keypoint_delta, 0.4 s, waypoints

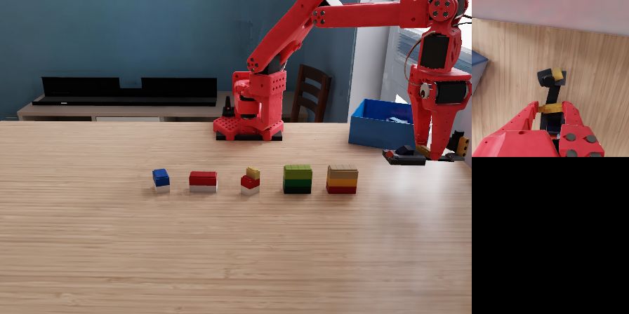R 227 194 488, 1 100 0, 10 0 -99, 26. Camera 245, 0 40 92, 100 0 0

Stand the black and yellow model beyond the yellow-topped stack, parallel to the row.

R499496498502500493501499504
